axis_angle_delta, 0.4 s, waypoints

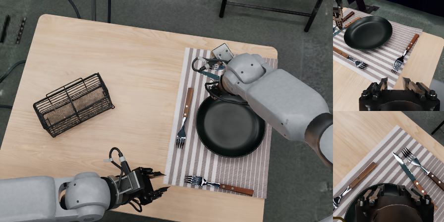R 621 -72 72, 21 16 -96, 69 -72 3, 29. L 320 31 116, 33 -51 -79, -87 -49 -5, 31. Camera 119 -5 1285, 32 5 -95, 16 -99 0

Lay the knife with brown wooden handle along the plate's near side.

right position: 4.1 -5.6 -0.3; rotation: -0.04 0.01 1.00 27.7; gripper: 2.9
left position: 2.4 -14.8 -1.8; rotation: 0.33 0.14 -0.94 27.1; gripper: 2.9
